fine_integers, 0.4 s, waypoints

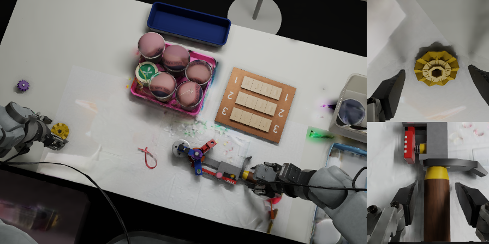R 323 -109 18, 6 49 -87, 99 -12 0, 47. L 307 466 14, 22 -14 -97, 57 82 1, 73. Camera 142 42 1317, 22 6 -97, 26 -97 0
32255,-10897,1759,-20493,-18260,-5474,4744,30690,46630,1383,8650,27514,-1023,7347

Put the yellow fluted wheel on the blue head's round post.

32258,-10988,1762,-20515,-18262,-5474,0,30693,46700,1383,8635,27553,-1141,1234
